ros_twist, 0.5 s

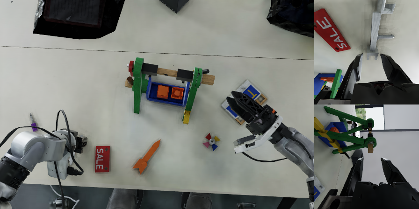R 333 -135 192, 59 81 0, 0 0 100, 40. L 222 249 24, 24 -4 -97, 16 99 -1, 39. Camera 145 19 834, 24 2 -97, 10 -100 0

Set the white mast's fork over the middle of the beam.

right_twist: {linear: {x: 0.000, y: 0.000, z: 0.000}, angular: {x: 0.00, y: 0.00, z: 0.00}}
right_gripper: {position: 0.041}
left_twist: {linear: {x: -0.001, y: 0.000, z: 0.001}, angular: {x: 0.00, y: 0.00, z: 0.00}}
left_gripper: {position: 0.000}
